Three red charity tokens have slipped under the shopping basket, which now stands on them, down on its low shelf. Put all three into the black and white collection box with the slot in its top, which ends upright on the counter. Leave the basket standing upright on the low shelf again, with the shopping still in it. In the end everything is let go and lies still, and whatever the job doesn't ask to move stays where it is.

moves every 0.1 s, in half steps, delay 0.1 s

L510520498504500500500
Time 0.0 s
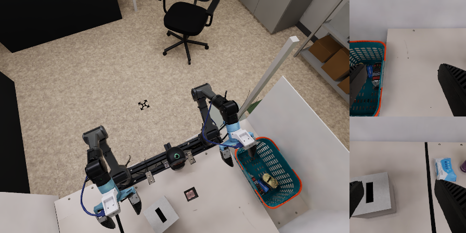C565 R452718234537562431411502454093 L579715292529562427408498461094

L520540496506500501500
L527562491511500501488
L527570482511504501488
L530570479510502503493
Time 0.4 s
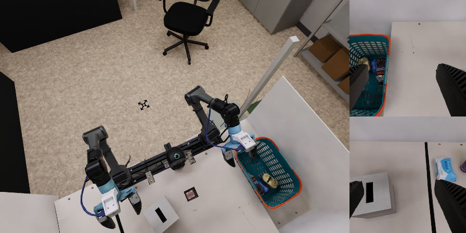C565 R452718234537562431411502454093 L582723293531566432409501459086

L536574480511500501491
L539576479511500501492
L541576480511500501495
L529552485508500502500
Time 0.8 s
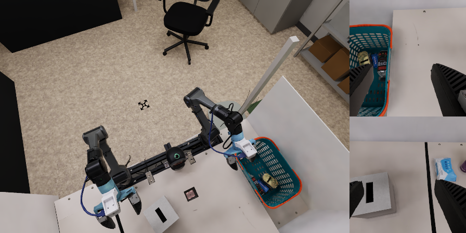C565 R452718234537562431411502454093 L588736291530572438409504460075

L528550484506500501492
L530558483508500502492
L537572482510498503495
L529554485508498502500
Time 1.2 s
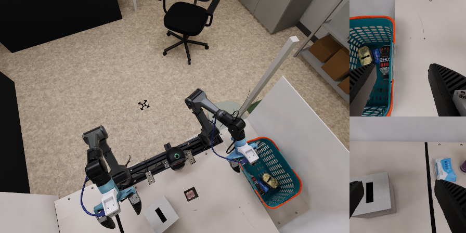C565 R452718234537562431411502454093 L593746289530576443408506460067

L529554485506498501492
L534562485509498500492
L540574486512498499495
L531554491509500500500
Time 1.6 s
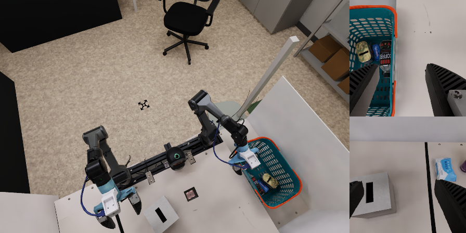C565 R453718234537562431411502454093 L597757287529580447409507460060

L530552492509500500492
L530550492509500500492
L529552490509498500500
L525548490507498499500
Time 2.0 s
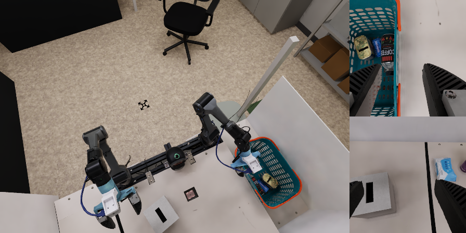C565 R452718234537562431411502454093 L602766286528583453409509460052

L521538493
L519530493504498500500
L514524494
L512522494
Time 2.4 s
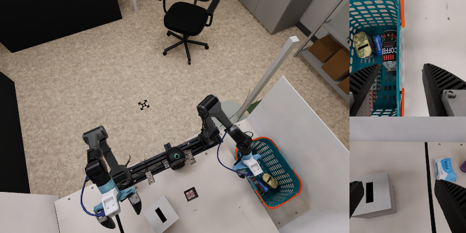C565 R452718234537562431411502454093 L605773285529585456409510460052

L513520495503500499500
L511520496
L511518496503498499500
L509518495
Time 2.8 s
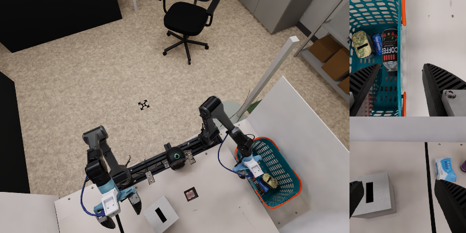C565 R452718234537562431411502454093 L606775285529586457409511460052

L508512497
L505508498
L501506498
L501504498
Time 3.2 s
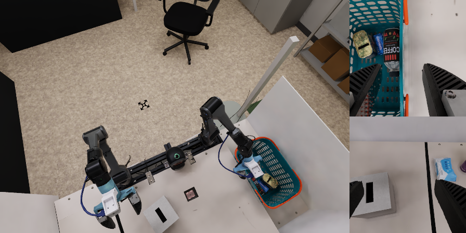C565 R452718234537562431411502454093 L607777285529586458409512460052

L501504498
L501504498
hold
hold
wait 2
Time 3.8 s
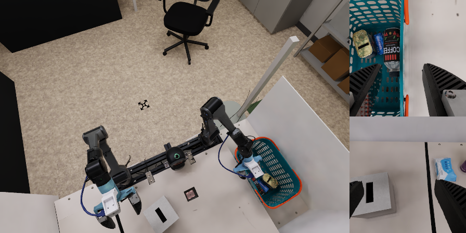C565 R452718234537562431411502454093 L608777285530586458409511459052

hold
L506518492
L512534484
L519552474
L522558468
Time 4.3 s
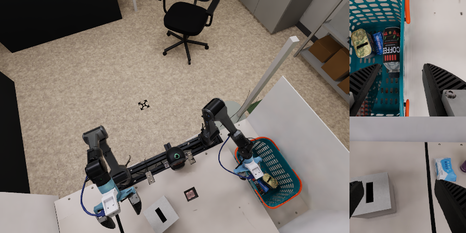C565 R453718234537562431411502454093 L609781284529586459410511459052

L517540475
L516534477
L515530478
L514532480
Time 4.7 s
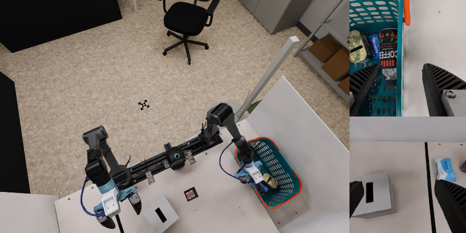C565 R453718234537562431411502454093 L612789280529586459409511459052

L512528484
L510522485
L508518488500500500500
L507514490
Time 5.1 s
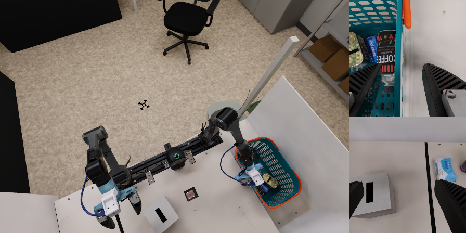C565 R453718234537562431411502454093 L614794277529586459409511459052

L507512490
L508510488
L509508486
L509504486
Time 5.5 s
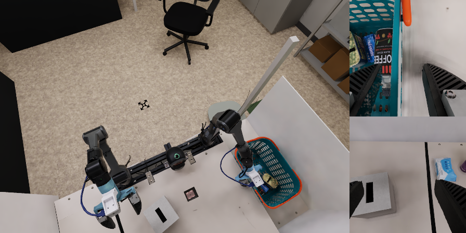C565 R453718234537562431411502454093 L614798276529587459409511459052

L507498490
L506494492
L504492491
L506492492
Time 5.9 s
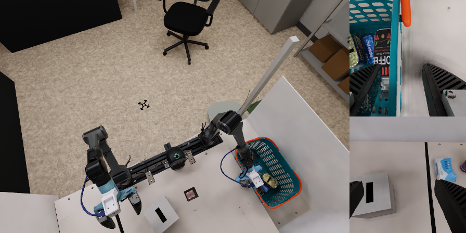C565 R453718234537562431411502454093 L615799276529587459409511459052

L505492494498500499460
L503494495498500499460
L501498498500500500462
L498498499500500500481
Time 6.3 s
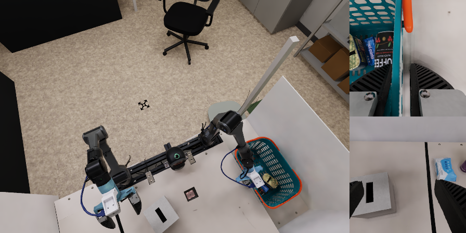C565 R453718234537562431411502454093 L616798275530586459410511459013

L495500497500502500493
L496500498499502502493
L496500498500502500493
L496498498
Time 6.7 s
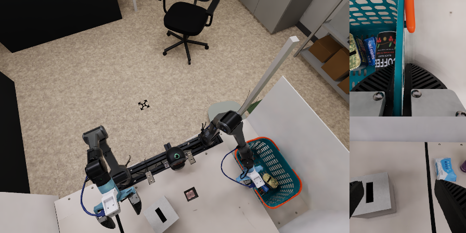C565 R453718234537562431411502454093 L616798275530586459410511459007

hold
hold
hold
hold
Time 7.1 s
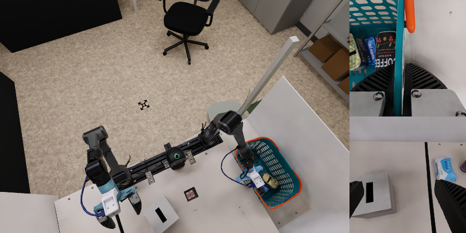C565 R453718234537562431411502454093 L616798275530586459410511459007

hold
hold
hold
L499494497
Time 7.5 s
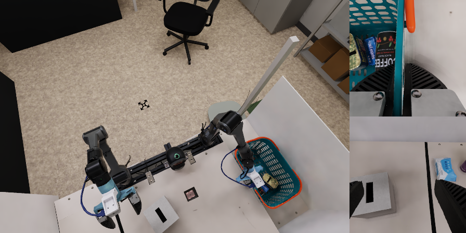C565 R453718234537562431411502454093 L616798275530586459410511459007

L500490496497502496493
L503486495498500495493
L503480493497502492493
L507476490495502491493
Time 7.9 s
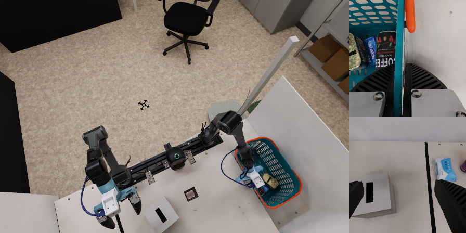C565 R453718234537562431411502454093 L616798275530586459410512458007

L508474488494502488493
L509466486494502488493
L511458487494502488493
L511436487494502490493
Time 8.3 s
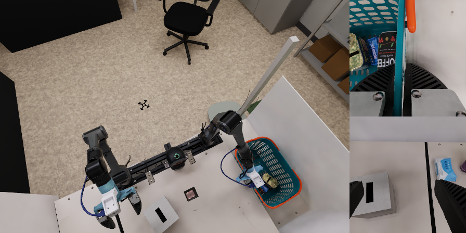C565 R453718234537562431411502454093 L616797276531586460410513458008

L512416488495502491493
L514386489497502492493
L516364490498502490493
L500500500500500500493
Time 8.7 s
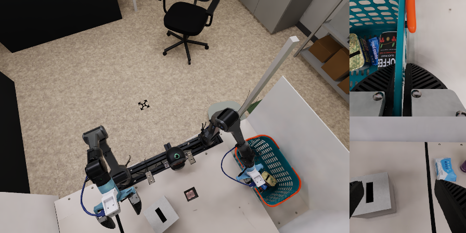C565 R453718234537562431411502454093 L615794278529588463410512458008

L500500500500500500493
L509516495496502494493
L505500494
L505492489
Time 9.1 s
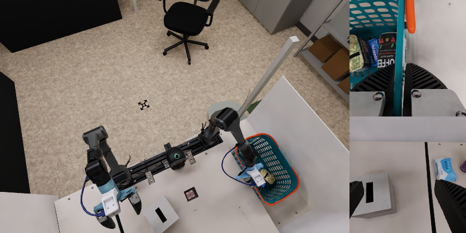C565 R453718234537562431411502454093 L614794279527590465410511459007

L507492490
L510484485494500495493
L511480481491502491493
L514474476490502489493
L516468472488502488493
L517462468485502486493
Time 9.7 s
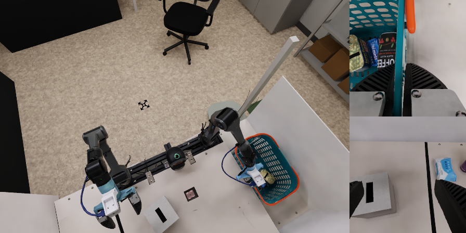C565 R453718234537562431411502454093 L614794279527590465410511459007

L520458463484504483493
L523444462484504483493
L523430462484504483493
L522414464485502484493
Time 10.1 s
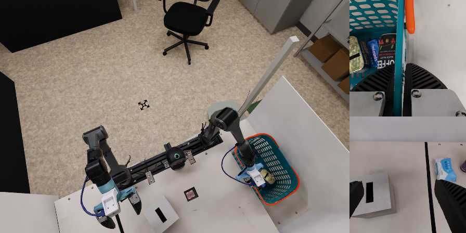C565 R453718234537562431411502454093 L614793279528589464409512459007

L523400467487502485493
L522386473489502486493
L524380478489502486493
L525372481489502486493
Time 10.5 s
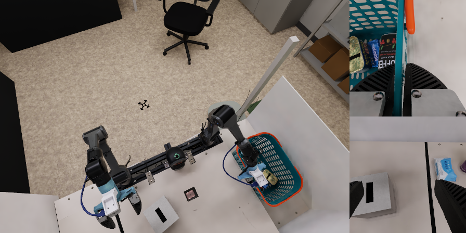C565 R453718234537562431411502454093 L614784278528589463409511459007

L528368483489502486493
L530360483490502484493
L530356483488502483493
L519356478489502481493
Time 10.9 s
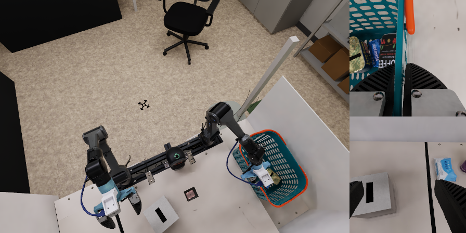C565 R453718234537562431411502454093 L613770277525590464409509459007

L510356474488506479493
L488386461487510481493
L469414449487514481493
L470438448487514481493
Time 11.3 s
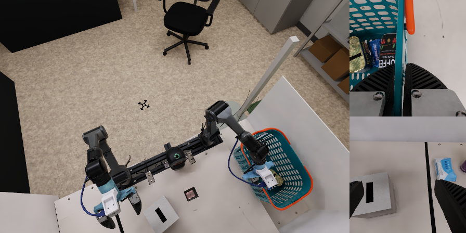C565 R453718234537562431411502454093 L608757273523590463408508462007

L470448448488512479493
L472448447488512479493
L477448447486514478493
L474448443486514478493
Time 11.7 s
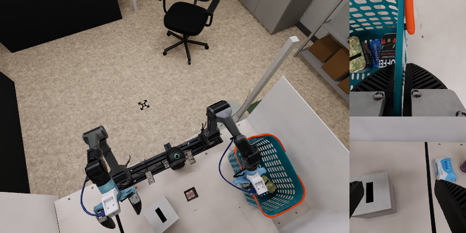C565 R453718234537562431411502454093 L596757267520591463406508468008

L470450439485516480493
L472452438485514480493
L471456435485516481493
L468458433485516481493
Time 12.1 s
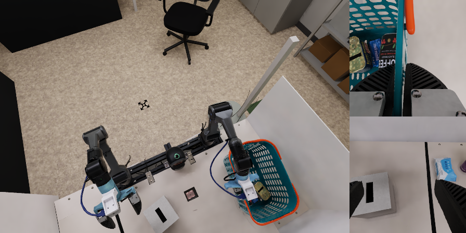C565 R453718234537562431411502454093 L585756261519590461404509475008

L470458437485516481493
L468456433484516483493
L465456430484516483493
L467456431485516484493
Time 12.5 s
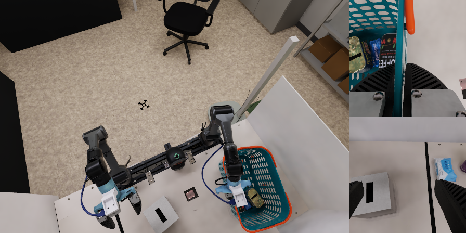C565 R453718234537562431411502454093 L574756254517590460402510481008

L464458432485518486493
L461460433485518486493
L465462434485516486493
L461460433485516486493
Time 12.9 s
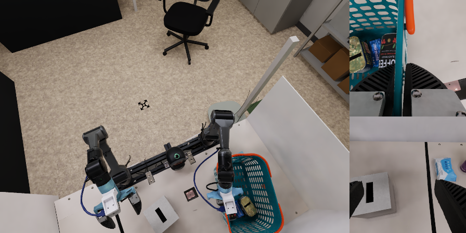C565 R453718234537562431411502454093 L562757246514590458401510489008

L461460430485516486493
L464458432485516486493
L464460432484516488493
L463460433486514489493
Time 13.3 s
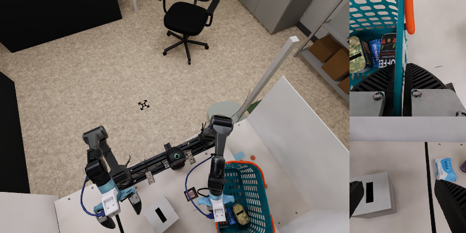C565 R453718234537562431411502454093 L551757239511590458401510495008

L473462440486510489493
L481462447486508489493
L491470454486504489493
L498476457485504490493
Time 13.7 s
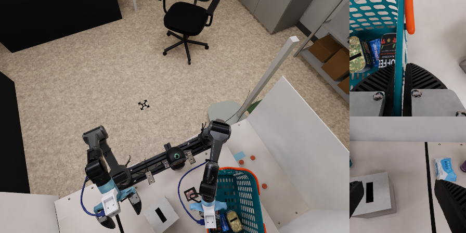C565 R453718234537562431411502454093 L542758233510590457401511499008

L507486463486504491493
L514494467488504492493
L516502468487504494493
L516510472489504495493
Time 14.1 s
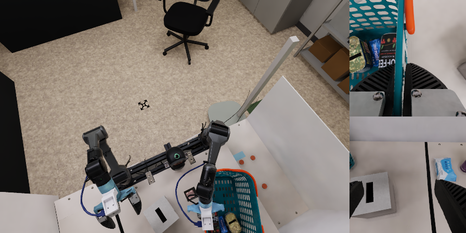C565 R453718234537562431411502454093 L540759231511589456401512499008

L517512475492504494493
L518508480494504495493
L519510483496502494493
L520516485496502494493
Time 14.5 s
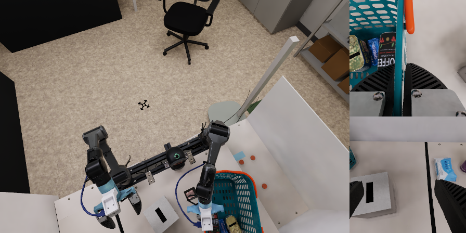C565 R453718234537562431411502454093 L540760230511588453401512499007

L520520485496502494493
L520524485498502495493
L520520485498502495493
L520514485
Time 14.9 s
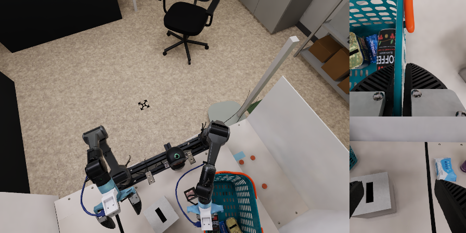C565 R453718234537562431411502454093 L540762230511587453401512500007

L520510485
L521510488
L521510488
L517510488
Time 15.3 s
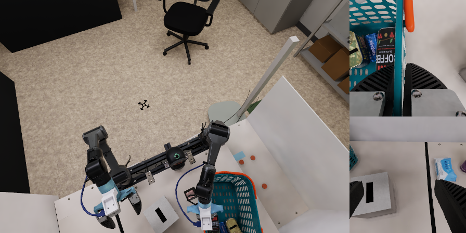C565 R453718234537562431411502454093 L539762230510587452401512500007

L516508490
L514506494
L510504498
L506504501
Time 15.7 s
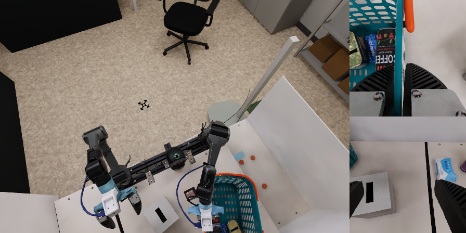C565 R453718234537562431411502454093 L541763228511586451401513501007

L505502503
L505502503
L505502503
L503502504
L503502504
L503502504
L503502504
L503502504
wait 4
L501502503502498501540
L501502503502498501540
L497500501500500500531
L485496499498502504512
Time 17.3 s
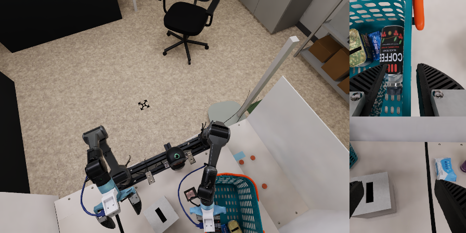C565 R453718234537562431411502454093 L544764228514587453401515500041

L483494498
L483496498
L484496497
L487496498
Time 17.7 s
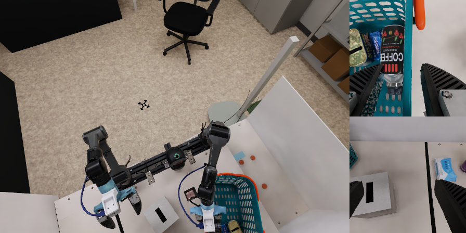C565 R453718234537562431411502454093 L544764228514587453401516500047

L490496497
L495496497
L497496496
L499496497
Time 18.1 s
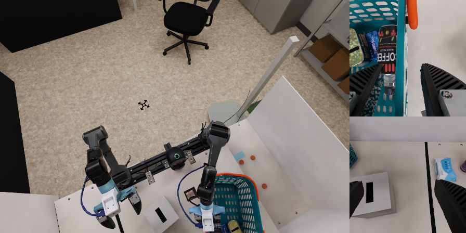C565 R453718234537562431411502454093 L542764228513587453401515500047

L499496497
L501496498
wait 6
L498480513
L495460524
L491426547499500502500
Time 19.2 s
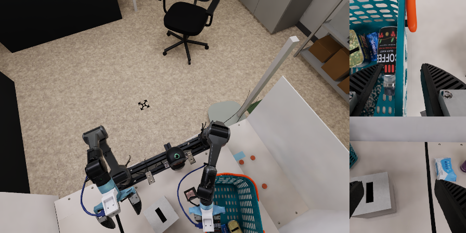C565 R453718234537562431411502454093 L542763228512587452401514500047

L487400565
L509392573499498506500
L534396572498494508500
L558426559498492508500
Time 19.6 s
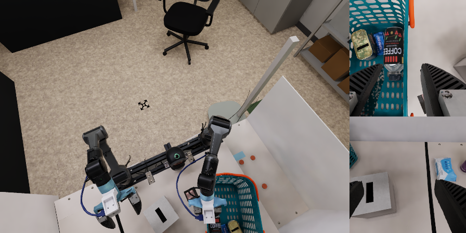C565 R453718234537562431411502454093 L541746237510586449401511500047

L575454547497490505500
L584472538498488504500
L561490530501492503500
L561498530504492502500
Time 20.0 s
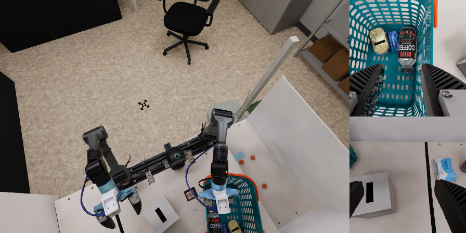C565 R453718234537562431411502454093 L553735243509584446400507494047

L568500533504490502500
L578500536504488502500
L561502530504490500500
L561504530504492500500
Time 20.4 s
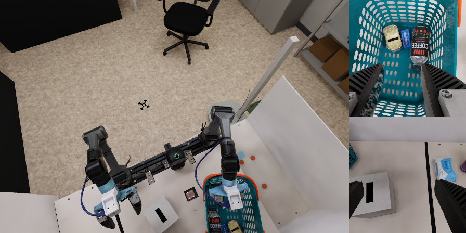C565 R453718234537562431411502454093 L564734247511584446401506488047

L568508533504490500500
L579508538504488502500
L561508530504492502500
L559508529502492501540
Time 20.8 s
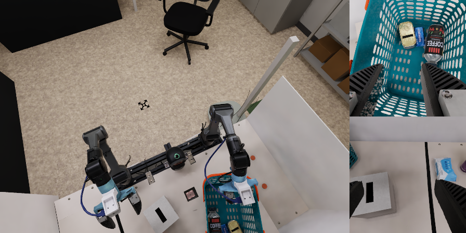C565 R453718234537562431411502454093 L575733252514584447402505482047

L565508531503490499540
L577508535504488500526
L559506526502492501507
L558508528502492501500
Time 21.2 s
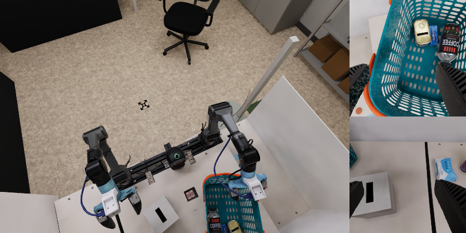C565 R453718234537562431411502454093 L587733256518584449403506476086

L565508531502490501500
L576510536504488502500
L558510528504492502500
L556512527504492502500
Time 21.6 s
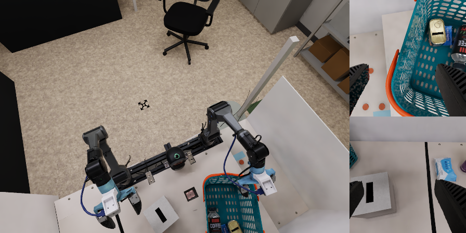C565 R453718234537562431411502454093 L598733261521584450405506470087

L563514530503492504500
L574518536503490504500
L556516527503492504500
L553520528505492504500
